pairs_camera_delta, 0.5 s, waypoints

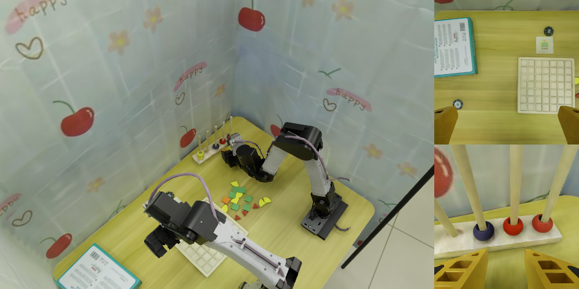R 47 16 1440, -49 -44 75, 85 -42 32, 32. L -133 234 939, -37 27 89, 66 -59 45, 94. Camera 1211, 0 -60 -80

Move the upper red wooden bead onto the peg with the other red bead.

R: position x=+3 y=-15 z=+20 rotation rx=-0.1 ry=-2.3 rz=-4.4 | L: position x=+0 y=+0 z=+0 rotation rx=+0.1 ry=-0.1 rz=+0.1
